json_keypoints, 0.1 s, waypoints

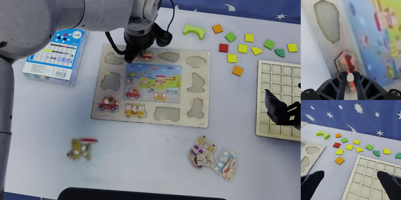R 353 -297 132, 77 24 -59, 27 -96 -3, 82. L 489 54 28, -1 -1 -100, -95 31 0, 10. Camera 81 -4 794, 33 2 -94, 7 -100 0
{"right": {"points": [260.5, -324.9, 202.6, 339.3, -247.2, 133.3, 367.0, -345.8, 130.1]}, "left": {"points": [490.0, 54.7, 147.5, 475.0, 58.3, 27.6, 503.2, 49.0, 27.4]}}

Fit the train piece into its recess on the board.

{"left": {"points": [491.1, 55.6, 143.3, 481.4, 58.0, 23.3, 500.4, 51.7, 23.3]}}
